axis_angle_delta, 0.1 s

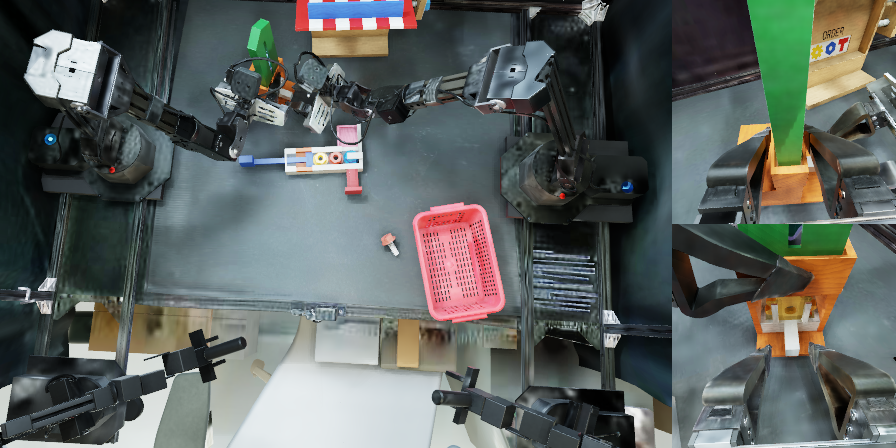R 162 105 34, 28 83 -49, 95 -32 0, 35. L 181 152 92, 91 -30 -30, -31 -95 -1, 28. Camera -311 -21 1048, 18 1 -98, 6 -100 0

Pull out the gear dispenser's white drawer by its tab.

right position: 0.1 0.4 1.0; rotation: 0.85 -0.44 0.27 1.4; gripper: 3.3
left position: 0.0 0.0 -0.2; rotation: 0.69 0.68 -0.26 0.9; gripper: 1.5
